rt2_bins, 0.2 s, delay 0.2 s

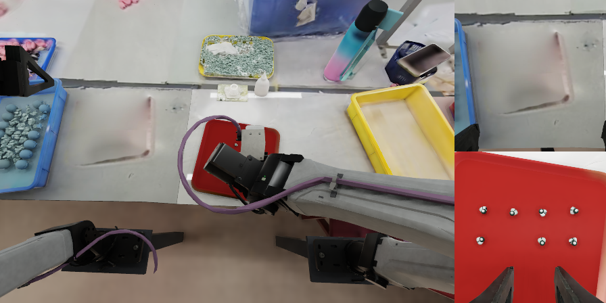R 225 -46 75, 56 3 -83, 5 -100 0, 31. L 273 361 315, 47 3 -88, 1 -100 -2, 90. Camera 54 -5 577, 36 3 -93, 3 -100 -1

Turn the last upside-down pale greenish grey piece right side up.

0 123 129 128 131 152 114 164 128 128 128 128 128 128 0
